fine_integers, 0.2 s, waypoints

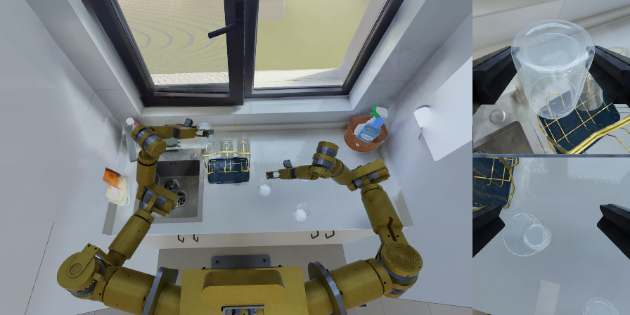R 443 -181 154, 38 20 -90, 20 -97 -13, 87. L 638 149 239, 50 -46 -73, -46 -86 23, 66. Camera 8 2 1189, 45 1 -89, -3 -100 -2
44265,-18093,15425,-28986,-2479,-6117,8704,63764,14930,23896,25629,-5207,8851,6561

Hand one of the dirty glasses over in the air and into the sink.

39916,-21602,14257,-29837,-2275,-4293,8844,63466,14517,23515,25674,-5422,8684,2516
